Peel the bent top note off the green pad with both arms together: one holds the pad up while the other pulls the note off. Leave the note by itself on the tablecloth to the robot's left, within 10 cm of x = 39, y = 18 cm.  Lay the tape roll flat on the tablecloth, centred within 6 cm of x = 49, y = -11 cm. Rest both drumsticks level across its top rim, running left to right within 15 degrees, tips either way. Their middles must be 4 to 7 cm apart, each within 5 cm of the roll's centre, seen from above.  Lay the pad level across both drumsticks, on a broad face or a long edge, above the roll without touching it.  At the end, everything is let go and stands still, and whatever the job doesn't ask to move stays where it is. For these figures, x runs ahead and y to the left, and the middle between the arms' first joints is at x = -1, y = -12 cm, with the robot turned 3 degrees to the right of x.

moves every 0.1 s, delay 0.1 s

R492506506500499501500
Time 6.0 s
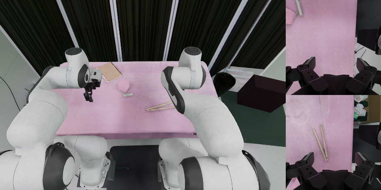C557 R554697380502600502498502400085e550615260 L426703381501600498499498400085e426615265

R485512512500499503500
R473523522499498505492
R467528527499498506492
R460531532499497507488
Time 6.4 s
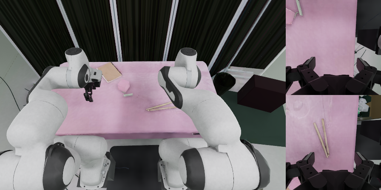C557 R546703386497600501500501400080e551612268 L426703381501600498499498400085e426615265

R459532533499497507494
R459533533499497507489
R459533533499497507494
R458533533499497508487
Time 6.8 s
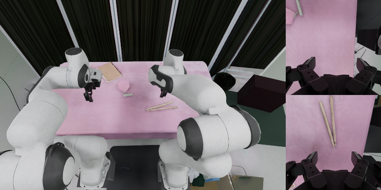C557 R529717398487599499505500400068e551607290 L426703381501600498499498400085e426615265

R458533534499497508493
R459533534500497508487
R458533533500497508493
R458533531499496509487
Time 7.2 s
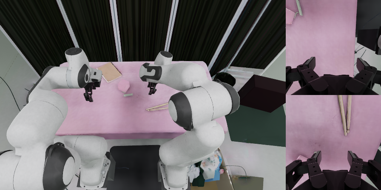C557 R511732412476597497509500400053e547609314 L426703381501600498499498400085e426615265

R458535531498495510492
R458536531499497509489
R458536530500498507495
R461533523500498505492
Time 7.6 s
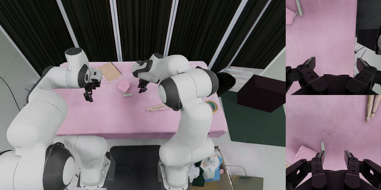C557 R494747424464593494515499401040e541618336 L426703381501600498499498400085e426615265

R466530518499498505500
R478521512500499504495
R484515508500499503500
R493506503
